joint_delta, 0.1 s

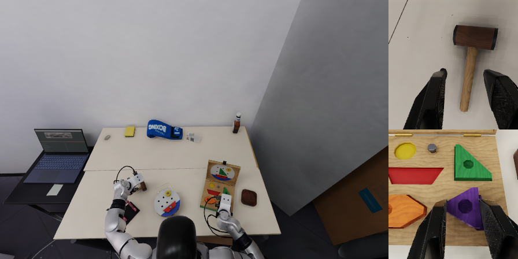R joints -4 -54 6 -40 92 36 -68, 272 -218 75, 74 -20 -64, -26 -97 1, 31. L joints -60 60 -46 39 -10 25 -56, 382 296 70, 43 -11 -90, -77 -56 -30, 35. Camera -62 -44 1023, 69 -2 -73, -3 -100 0

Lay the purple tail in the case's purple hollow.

R516503497505488493507469 L500500500500500500500501
